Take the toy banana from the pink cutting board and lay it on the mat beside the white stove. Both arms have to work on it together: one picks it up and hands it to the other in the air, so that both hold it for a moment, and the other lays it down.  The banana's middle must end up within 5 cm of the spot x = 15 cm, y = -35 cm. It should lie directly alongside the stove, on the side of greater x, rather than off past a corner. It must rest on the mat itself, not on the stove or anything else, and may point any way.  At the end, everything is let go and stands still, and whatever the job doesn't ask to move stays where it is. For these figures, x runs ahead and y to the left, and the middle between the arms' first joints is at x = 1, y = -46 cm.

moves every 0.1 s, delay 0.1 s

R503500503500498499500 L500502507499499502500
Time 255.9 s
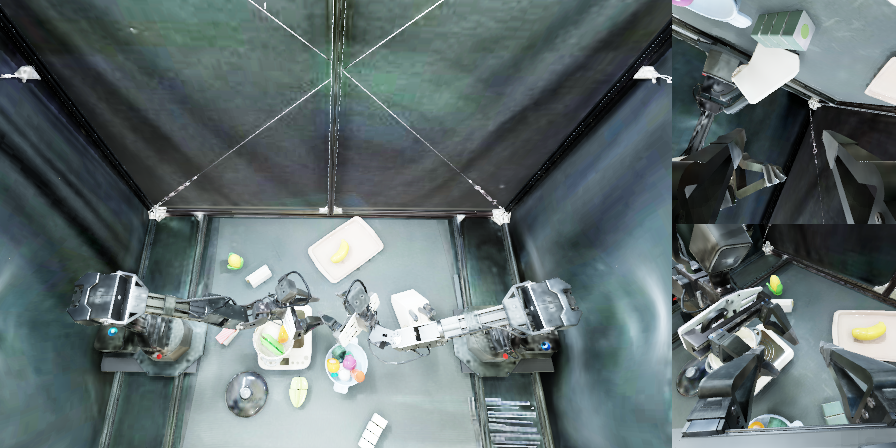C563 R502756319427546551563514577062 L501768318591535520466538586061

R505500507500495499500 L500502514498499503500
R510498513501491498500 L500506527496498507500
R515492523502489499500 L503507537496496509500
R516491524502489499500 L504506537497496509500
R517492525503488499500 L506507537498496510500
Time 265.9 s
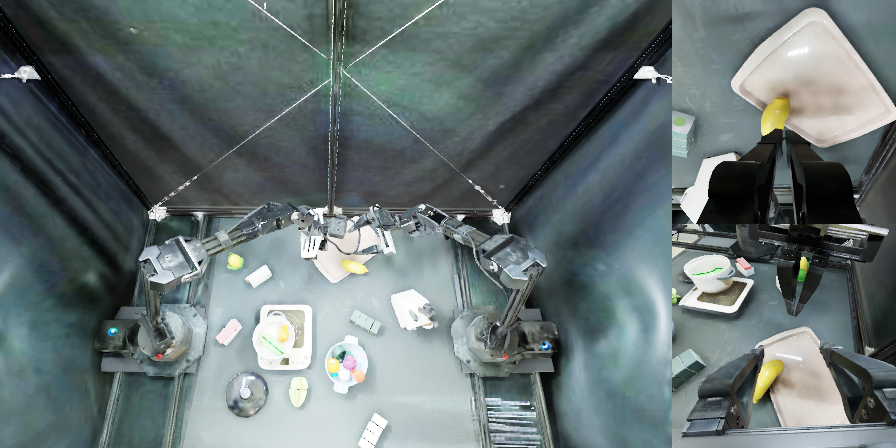C563 R520771368412542479474494596062 L503777366544589491512504599005

R505508491498507493500 L491494495491500496540
R508510487498511490500 L487490494487500494532
R511514484498513488500 L484485493484500492518
R512516483499514487500 L483482491482500490508
R514520483499515486500 L483483490482500489500
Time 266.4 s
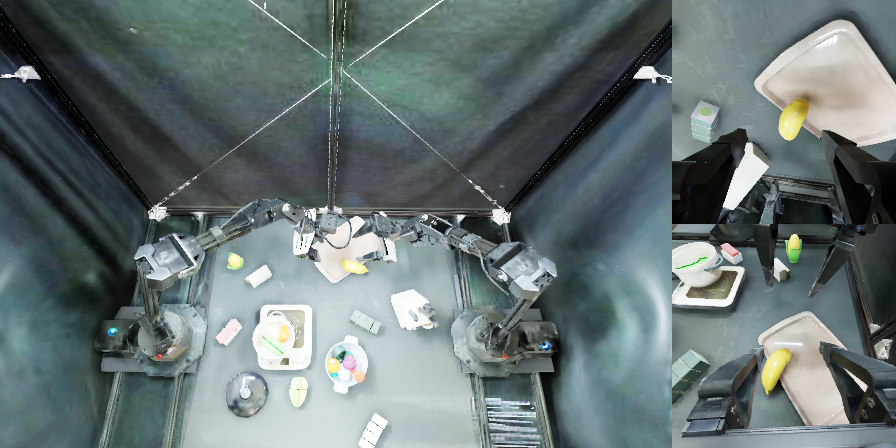C563 R524775364416553490488499599062 L498776363549583476514520597059

R514522484500516486500 L484483490482499488500
R513523484500515487500 L484484490482498488500
R512521486501513488500 L486485490484498489500
R509516490501508491500 L490487493489499491500
R506512493501505494500 L491489493489498491500
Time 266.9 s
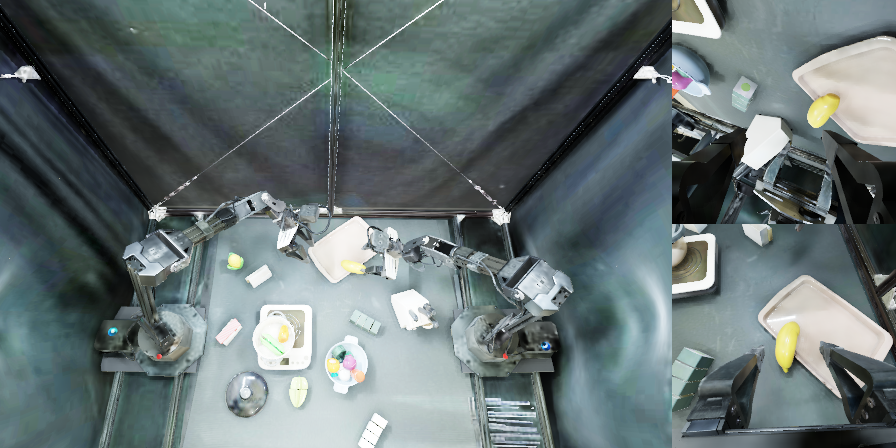C563 R529783359426567508510500599062 L491772359561567458517542589060

R505509495501504496500 L491489492489498491500
R504507496500503497500 L490490493489498491500
R501505496 L492490495491498492500
R500503497 L493491495492498492500
R500503497 L493491495493498492500
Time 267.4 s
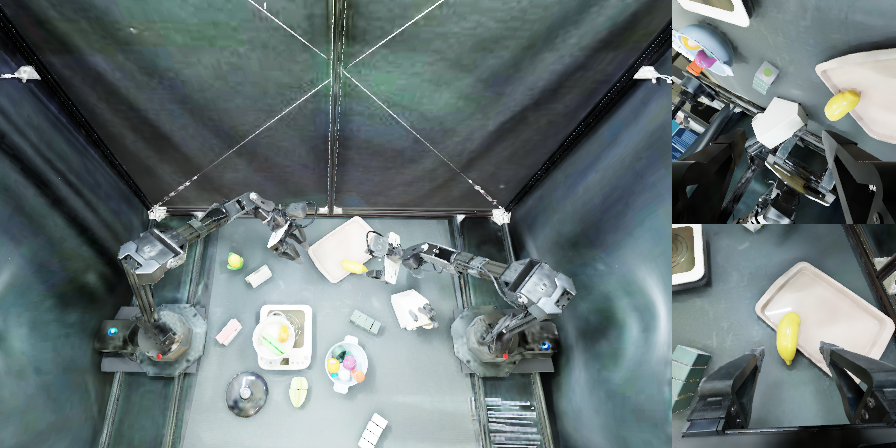C563 R531786357430570512515498599062 L487770356569552450520553583060

R500503497 L493491496493498493500
R500502497 L494492497494498494500
R500502498 L495493497495498495500
L497494497497499496500
L499495498
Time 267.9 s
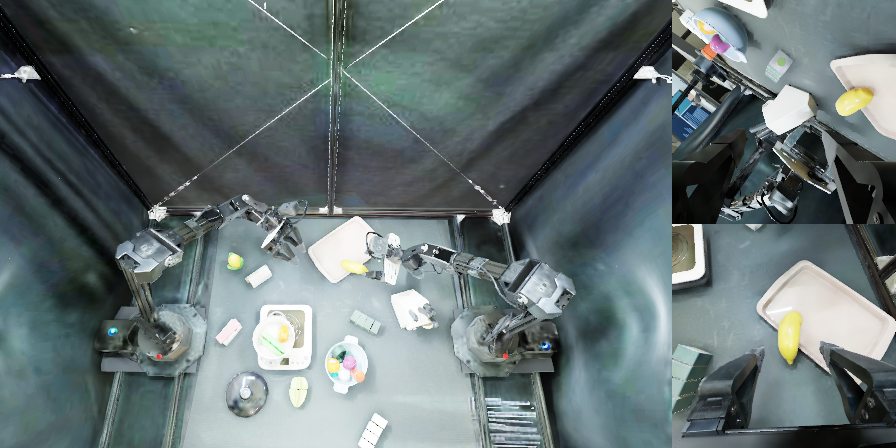C563 R531786357430571512515498599062 L485769355574542448521558578060

L499496498
L499496499
L499496499
L500496499
L500497500
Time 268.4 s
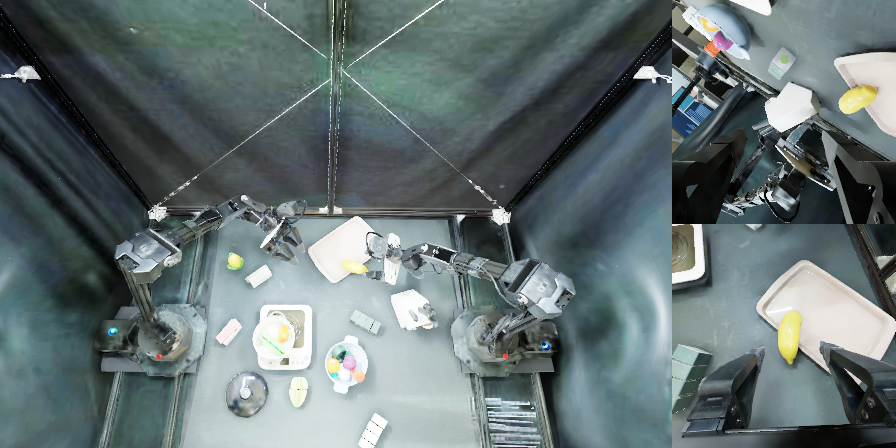C563 R531786357430571512515498599062 L485768355575541448522559578060

hold
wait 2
R499507500500502500500
R498513500501503500500
R494521500500504500500
R493524501499505500500
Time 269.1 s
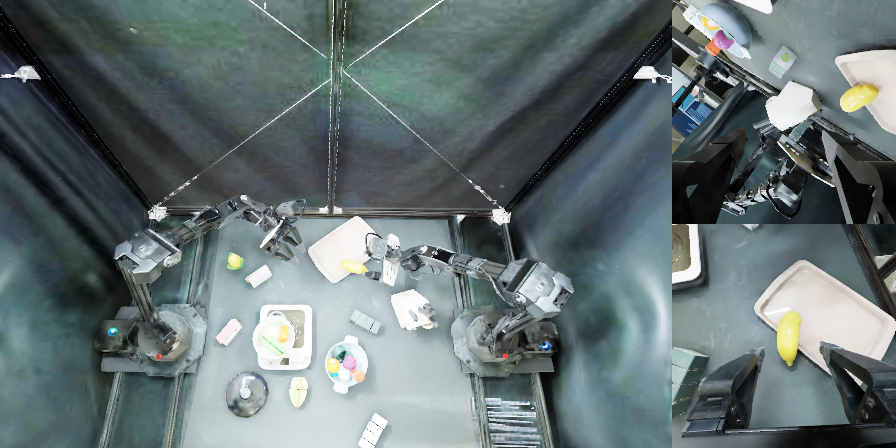C563 R530788357430570514517497598062 L485767355575541448522559578060

R493523501499506500500
R495519501499505500500
R496516500498504500500
R497512500498503500500
R497510500
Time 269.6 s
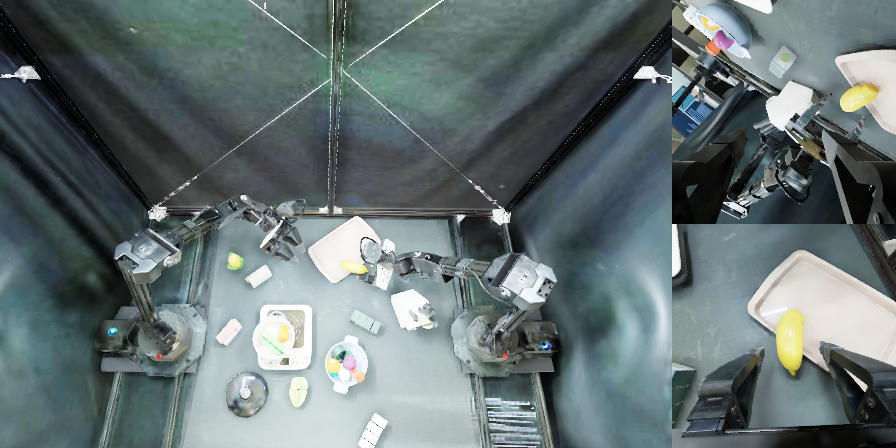C563 R527796358431570518523497597062 L485767355575541448522559578060

R497509501
R496509501
R495509501
R494506502
R494502502
